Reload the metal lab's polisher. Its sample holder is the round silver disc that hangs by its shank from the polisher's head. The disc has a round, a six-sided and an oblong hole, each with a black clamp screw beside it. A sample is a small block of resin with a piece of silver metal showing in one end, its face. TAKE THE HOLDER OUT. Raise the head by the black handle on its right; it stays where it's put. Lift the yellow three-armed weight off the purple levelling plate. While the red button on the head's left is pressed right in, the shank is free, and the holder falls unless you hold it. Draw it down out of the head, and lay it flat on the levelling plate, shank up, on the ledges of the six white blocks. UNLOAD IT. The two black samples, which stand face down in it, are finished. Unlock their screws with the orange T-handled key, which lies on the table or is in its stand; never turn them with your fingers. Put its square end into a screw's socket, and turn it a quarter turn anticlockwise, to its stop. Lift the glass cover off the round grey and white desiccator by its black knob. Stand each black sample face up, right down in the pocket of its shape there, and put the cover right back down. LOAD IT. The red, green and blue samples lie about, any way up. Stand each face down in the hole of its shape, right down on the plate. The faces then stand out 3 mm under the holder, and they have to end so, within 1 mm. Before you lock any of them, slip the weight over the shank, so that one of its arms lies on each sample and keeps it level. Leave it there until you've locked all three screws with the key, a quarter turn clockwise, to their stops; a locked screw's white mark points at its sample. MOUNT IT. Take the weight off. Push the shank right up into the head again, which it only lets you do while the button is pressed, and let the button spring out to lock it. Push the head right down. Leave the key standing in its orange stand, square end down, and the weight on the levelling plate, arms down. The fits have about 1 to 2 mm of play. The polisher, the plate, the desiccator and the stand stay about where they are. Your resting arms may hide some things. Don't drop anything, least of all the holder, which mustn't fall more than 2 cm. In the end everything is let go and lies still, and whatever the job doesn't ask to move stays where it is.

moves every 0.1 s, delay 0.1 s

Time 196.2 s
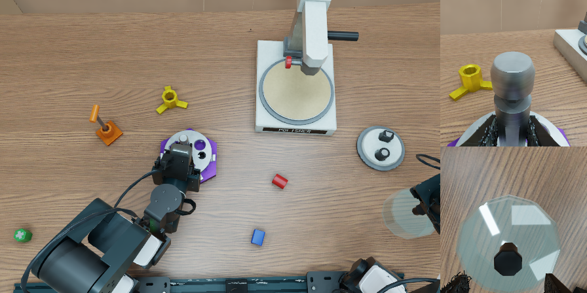C571 R612700280519597512546502411049 L483702313520521596598496481019

L499514498495500503490
L499514498495500503490
L499514498495500503490
L499514498495500503490
L499514498495500503490
L499514498495500503490
L499514498495500503490
L500500500500500500490
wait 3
L503477506506500496490
L506453513512499492490
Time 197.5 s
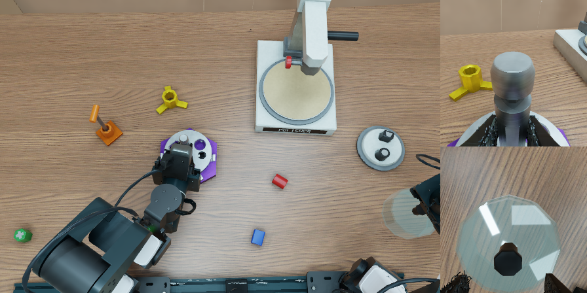C571 R612700280519597512546502411049 L483702313520521596598496481019

L507446512513499492490
L507442511513499492490
L503456507509499494490
L502468505507499495490
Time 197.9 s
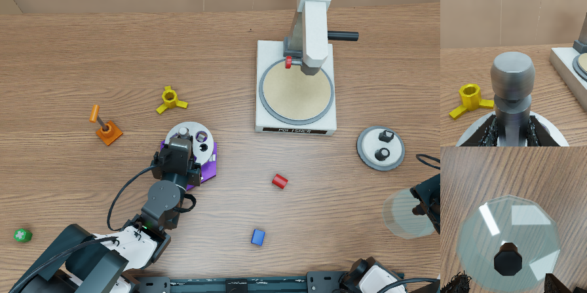C571 R612700280519597512546502411049 L483693314520516597598494480019

L503485505506499496490
L503498505504499497490
L500520500498500501490
L496543493490500506490
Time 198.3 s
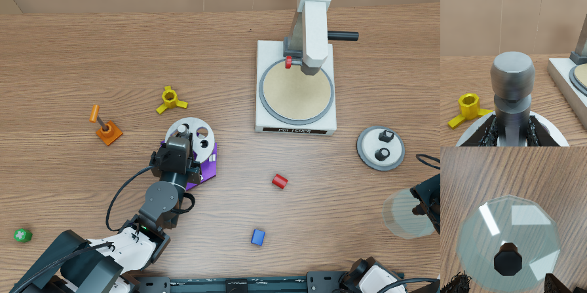C571 R612700280519597512546502411049 L484693315520513597598492480019

L496534492492500505490
L498515496497500502490
L501497501
L502494502503500498490
